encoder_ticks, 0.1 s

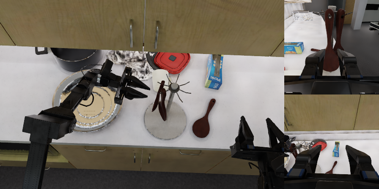R joints -1 -50 66 1 -11 -1, 309 -300 428, 100 -4 -9, -4 -100 -1, 60. L joints -10 58 -29 -86 90 121, 494 -9 218, -21 -98 -5, -98 21 2, 29. Camera 59 4 1021, 47 0 -88, 4 -100 2
2034,1475,2797,2062,1923,2034,60,1929,2713,1718,1067,3071,3419,29

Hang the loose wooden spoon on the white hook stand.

2035,1609,2734,2061,2006,2071,60,1983,2613,1842,1113,3050,3444,29
